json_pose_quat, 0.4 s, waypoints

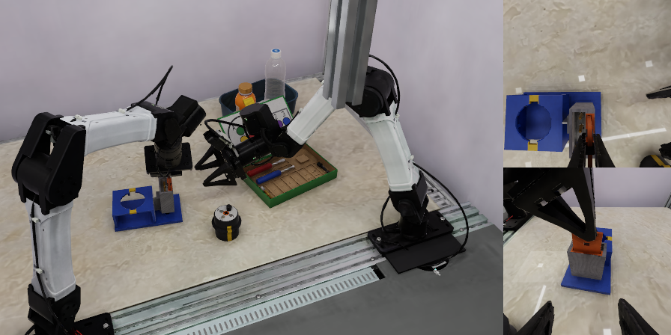R 288 15 90, -1 96 -29, 100 1 0, 62. L 289 100 125, 49 -3 -87, -17 -98 -6, 7. Camera -643 245 909, 72 -27 -64, -36 -93 -1
{"right": {"position": [0.288, 0.015, 0.090], "rotation": [0.423, -0.564, -0.572, -0.420], "gripper": 0.062}, "left": {"position": [0.289, 0.100, 0.125], "rotation": [0.008, -0.963, 0.091, -0.252], "gripper": 0.007}}

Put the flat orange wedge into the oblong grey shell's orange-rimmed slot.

{"left": {"position": [0.288, 0.101, 0.114], "rotation": [0.002, -0.963, 0.089, -0.256], "gripper": 0.000}}
